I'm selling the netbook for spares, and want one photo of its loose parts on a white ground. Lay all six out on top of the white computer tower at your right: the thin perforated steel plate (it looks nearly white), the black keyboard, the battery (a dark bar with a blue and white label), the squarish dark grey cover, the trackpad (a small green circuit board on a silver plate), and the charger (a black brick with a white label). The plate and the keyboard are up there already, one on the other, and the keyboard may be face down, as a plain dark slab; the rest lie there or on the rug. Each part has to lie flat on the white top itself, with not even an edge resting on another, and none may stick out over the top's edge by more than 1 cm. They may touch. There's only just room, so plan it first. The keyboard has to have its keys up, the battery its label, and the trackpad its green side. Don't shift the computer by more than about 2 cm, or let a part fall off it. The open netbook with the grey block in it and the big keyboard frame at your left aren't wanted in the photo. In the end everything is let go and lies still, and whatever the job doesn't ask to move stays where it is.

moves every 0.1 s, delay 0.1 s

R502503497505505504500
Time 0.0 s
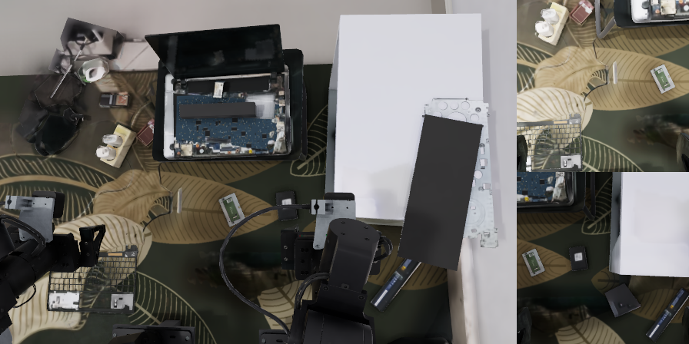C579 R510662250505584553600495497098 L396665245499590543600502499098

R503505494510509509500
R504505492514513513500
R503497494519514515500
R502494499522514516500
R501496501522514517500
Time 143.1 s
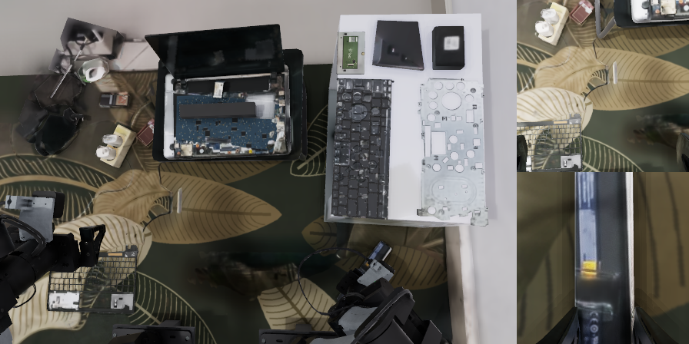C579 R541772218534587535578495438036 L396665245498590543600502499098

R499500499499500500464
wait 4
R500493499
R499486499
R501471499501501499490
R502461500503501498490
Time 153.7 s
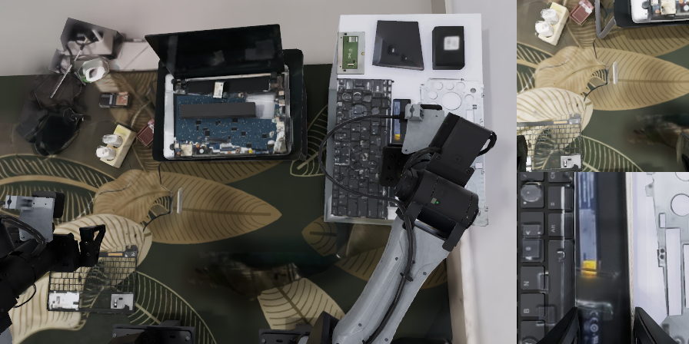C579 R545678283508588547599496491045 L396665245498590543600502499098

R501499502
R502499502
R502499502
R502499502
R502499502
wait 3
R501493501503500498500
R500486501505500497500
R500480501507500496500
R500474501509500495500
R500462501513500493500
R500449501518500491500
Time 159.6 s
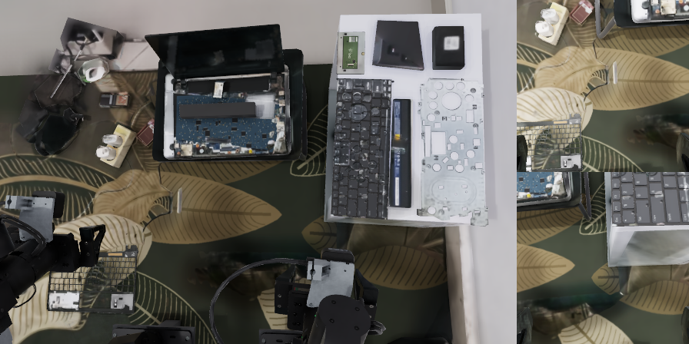C579 R508660233511577562599495489097 L396665245498590543600502499098

hold
hold
hold
hold
hold
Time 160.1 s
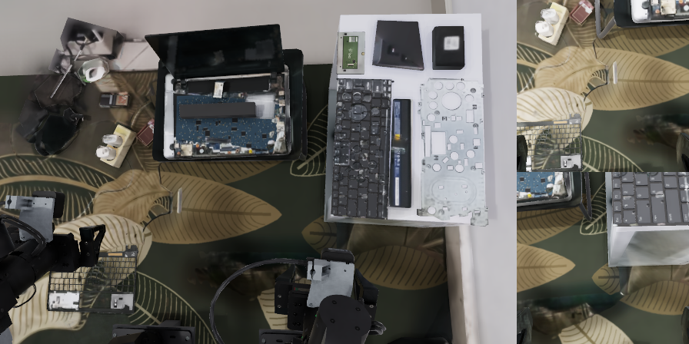C579 R508660233510577562599495489097 L396665245498590543600502499098

hold
hold
hold
hold
hold
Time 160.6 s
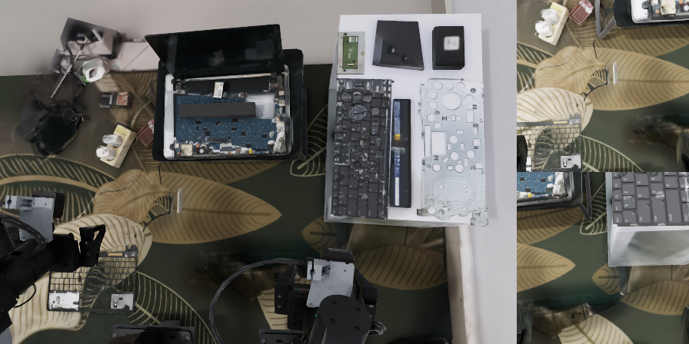C579 R508660233510577563599495490097 L396665245498590543600502499098

done
